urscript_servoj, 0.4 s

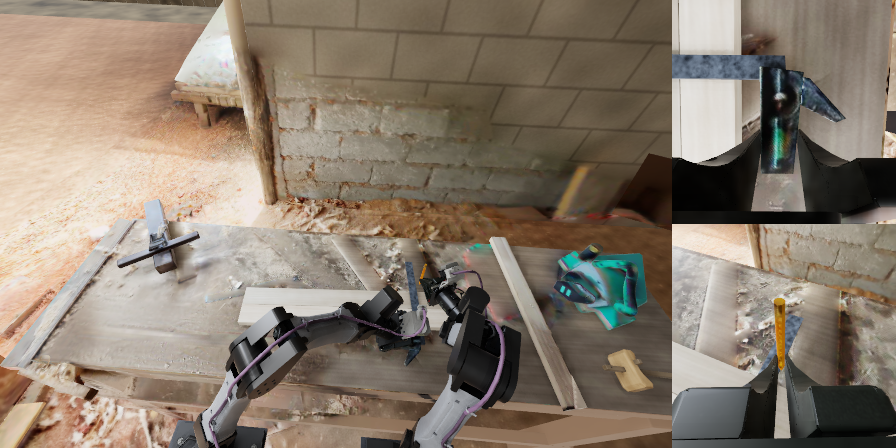R joints -25 113 45 56 -51 -8, 455 -301 89, 89 44 -14, 44 -90 -2, 7. L joints -52 122 82 -7 24 26, 276 -216 42, 6 -73 -68, -100 -5 -3, 37. Camera -48 -34 894, 67 3 -75, 7 -100 3
servoj([-0.4389, 1.9775, 0.7783, 0.9816, -0.8860, -0.1483]) # right
rq_move(235) # right
servoj([-0.9091, 2.1288, 1.4230, -0.1242, 0.4159, 0.4545]) # left
rq_move(148) # left

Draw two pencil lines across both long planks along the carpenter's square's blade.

servoj([-0.4398, 1.9777, 0.7686, 0.9414, -0.8206, -0.1430]) # right
rq_move(255) # right
servoj([-0.9031, 2.1291, 1.4209, -0.1256, 0.4189, 0.4593]) # left
rq_move(255) # left
